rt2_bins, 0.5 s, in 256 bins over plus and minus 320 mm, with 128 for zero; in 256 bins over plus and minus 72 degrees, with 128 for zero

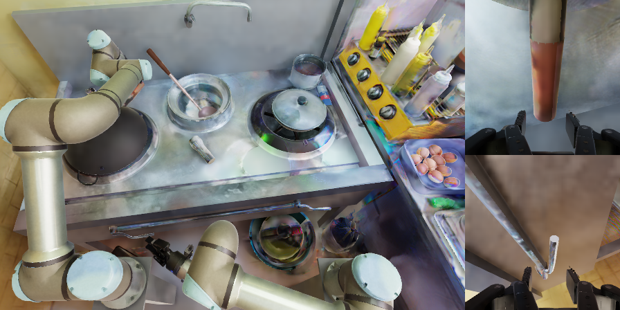R 153 344 -117, 51 86 -1, -35 20 -91, 44. L 890 492 81, 36 -7 -93, 20 98 0, 51. Camera -86 13 944, 53 0 -85, 0 -100 1

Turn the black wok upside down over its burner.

0 128 128 128 128 128 128 126 128 128 127 128 128 128 224
